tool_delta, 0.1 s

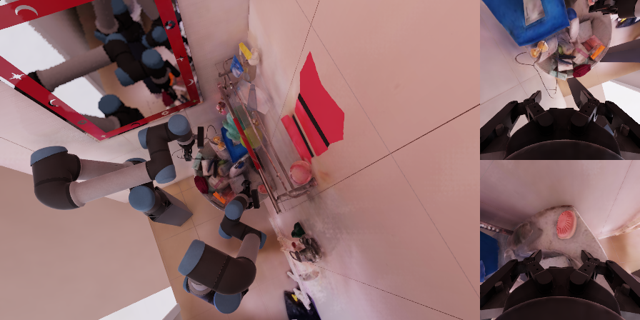R 65 1458 242, 32 84 45, 18 41 -89, 85. L -230 1214 402, -2 100 0, 3 0 -100, 85. Camera 1527, 0 96 27, 100 0 0

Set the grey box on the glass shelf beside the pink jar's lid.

R471498499499504535501 L500500500500500500501
